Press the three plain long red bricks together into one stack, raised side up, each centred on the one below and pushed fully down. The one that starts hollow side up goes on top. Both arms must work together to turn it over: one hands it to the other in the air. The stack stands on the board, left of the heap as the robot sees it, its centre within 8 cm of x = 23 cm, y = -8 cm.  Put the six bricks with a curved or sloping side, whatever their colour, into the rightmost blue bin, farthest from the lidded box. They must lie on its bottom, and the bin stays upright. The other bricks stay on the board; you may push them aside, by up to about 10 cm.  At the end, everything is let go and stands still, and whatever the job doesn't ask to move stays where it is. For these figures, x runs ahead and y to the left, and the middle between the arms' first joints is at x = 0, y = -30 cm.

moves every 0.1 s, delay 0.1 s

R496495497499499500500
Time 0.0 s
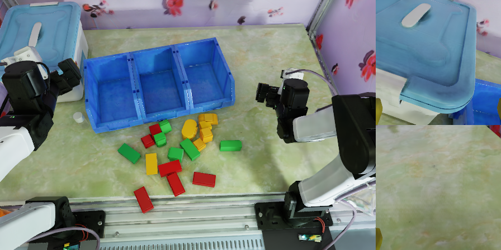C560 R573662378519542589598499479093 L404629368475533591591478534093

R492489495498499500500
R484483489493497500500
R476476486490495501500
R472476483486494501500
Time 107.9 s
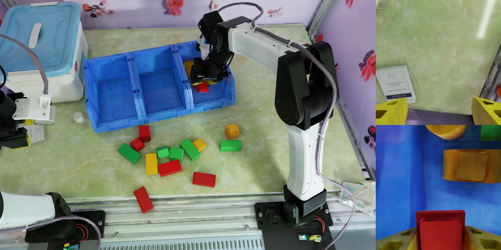C560 R507663381469594514594527522031 L397638323500600499520499402051

R499522494
R500521494
R500522493
R501523491497499498490
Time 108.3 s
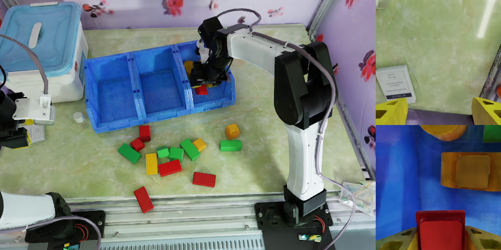C560 R507666382468594515593528523031 L397638323500600499520499402051

R502523490497499498490
R502522490497499498490
R502521490497499498490
R502520491497499498490
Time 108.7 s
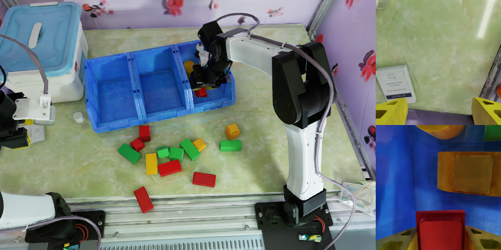C560 R507670382468594515593528523031 L397638323500600499520499402051

R502518490497499498490
R503516490497500498490
R503514489497500498490
R503513489497500498490
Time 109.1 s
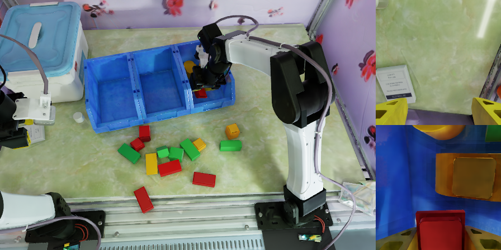C560 R507671382468593516593528523031 L397638323500600499520499402051

R503512489497500498490
R503511490497500498490
R503509492497500498490
R502504496
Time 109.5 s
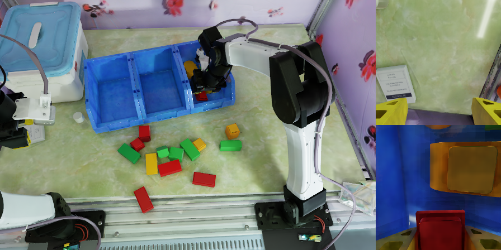C560 R507673380469594514593528523031 L397638323500600499520499402051

R501502497
R501502497
R501502497
R501501498
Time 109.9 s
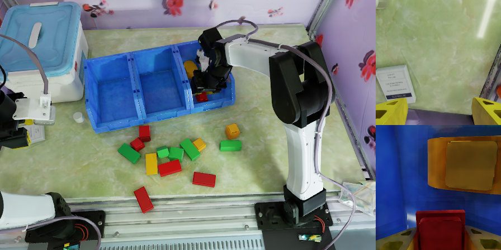C560 R508674380469594513593527523031 L397638323500600499520499402051

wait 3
R500501499499500500514
R500501499499500500511
R500501499499500500509
hold
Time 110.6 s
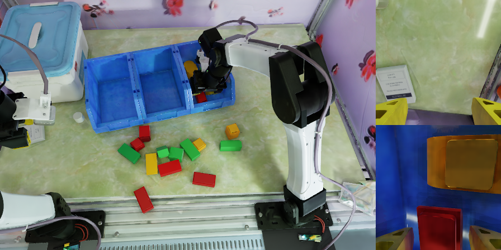C560 R508674380469594513593527523042 L397638323500600499520499402051

hold
hold
R500493499
R500485500
